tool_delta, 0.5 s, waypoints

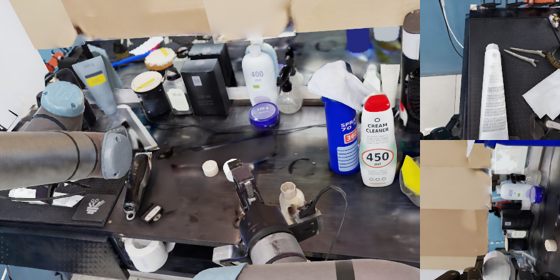R -101 652 629, -28 -1 96, -1 100 1, 35. L -534 766 789, -46 87 16, 33 0 94, 88. Camera 844, -15 66 74, 97 23 0

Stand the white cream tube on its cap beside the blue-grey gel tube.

R500500500499500500465 L506498501499502501500
